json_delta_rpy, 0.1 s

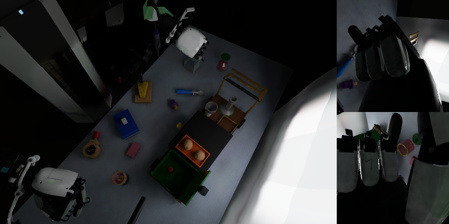R 394 -327 150, 25 -25 -94, -70 -71 0, 35, tips 39 97 68, 40 38 74, 23 74 8, 39 72 -5, 53 72 -17. L 311 396 122, 1 16 -99, 100 -1 1, 54, tips 28 -111 74, 30 -32 77, 19 -74 9, 32 -73 -5, 47 -73 -20. Camera 578 -108 717, -26 32 -91, 77 63 0

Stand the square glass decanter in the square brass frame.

{"right": {"grip": 0.42}, "left": {"position": {"x": 0.6, "y": -0.3, "z": 0.1}, "grip": 0.55}}
